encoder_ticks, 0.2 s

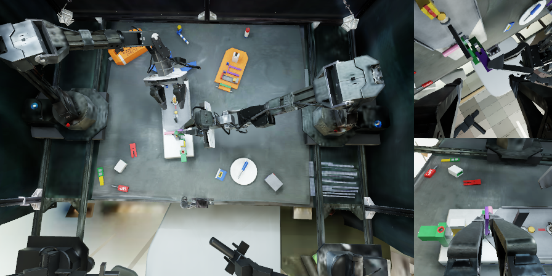R joints 7 18 32 0 -30 -1, -70 71 117, -13 92 -36, 99 14 1, 3. L joints 28 10 24 -53 75 -21, 5 105 149, -74 -26 -62, -9 -88 47, 60. Camera -248 -16 963, 18 0 -98, 3 -100 0
2122,2251,2407,2050,1712,2033,3,2366,2159,2325,1450,2896,1804,60

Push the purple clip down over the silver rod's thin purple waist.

2120,2268,2409,2048,1696,2043,0,2366,2159,2325,1450,2896,1804,60
